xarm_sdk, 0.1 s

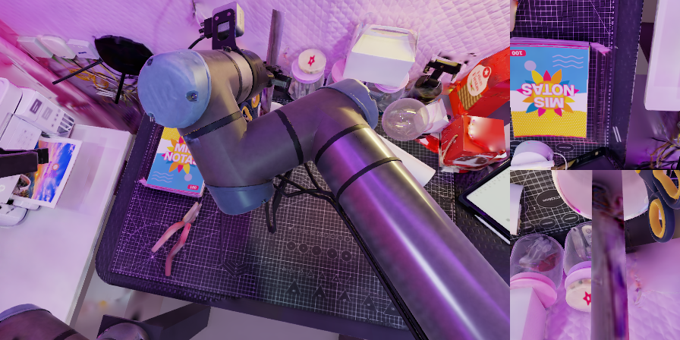R 622 67 351, 67 -19 -71, 28 96 0, 23. L 371 420 426, 50 2 -87, -1 100 2, 88. Camera 262 -8 820, 31 13 -94, 17 -98 -8
right.set_servo_cartesian([622.5, 66.5, 350.9, 179.8, 44.4, 163.6])
right.set_gripper_position(223)
left.set_servo_cartesian([371.5, 420.4, 425.9, 178.8, 29.8, -179.9])
left.set_gripper_position(850)

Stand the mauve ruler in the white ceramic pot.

right.set_servo_cartesian([656.6, 73.0, 288.9, 180.4, 53.7, 164.4])
right.set_gripper_position(3)
